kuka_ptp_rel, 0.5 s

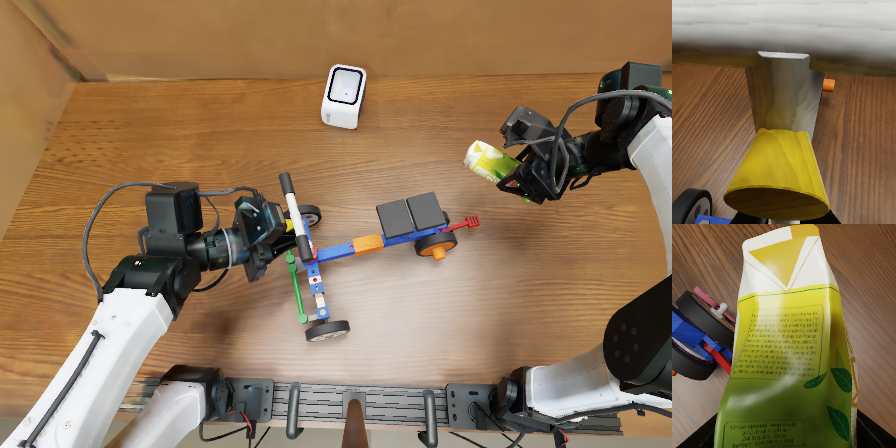R joints -14 100 85 -66 -28 -65, 367 -260 187, 27 40 -88, 82 -58 -1, 55. L joints -2 62 35 -21 55 42, 248 100 200, 35 -84 -42, -92 -38 0, 14. Camera 42 6 748, 38 5 -92, 2 -100 -5

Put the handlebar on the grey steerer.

R: PTP_REL {A1 19.12, A2 -8.37, A3 4.96, A4 -5.68, A5 5.87, A6 19.92}
R: GRIP(50.1)
L: GRIP(0.0)
